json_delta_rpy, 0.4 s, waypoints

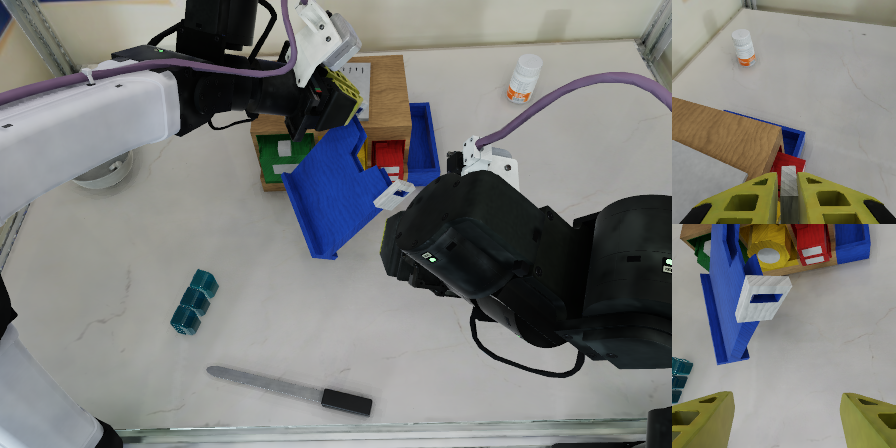R 201 -59 206, 67 26 -70, 2 -94 -34, 52. L 402 9 215, 31 -83 -47, -94 -34 -4, 8. Camera -41 14 619, 54 4 -84, -1 -100 -5

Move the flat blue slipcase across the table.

{"right": {"position": {"x": -5.9, "y": 5.8, "z": 2.2}, "rotation": {"roll": 6.0, "pitch": 2.0, "yaw": 1.7}, "grip": 0.57}, "left": {"position": {"x": -17.3, "y": -40.3, "z": -11.7}, "rotation": {"roll": -14.1, "pitch": -1.3, "yaw": -9.3}, "grip": 0.00}}
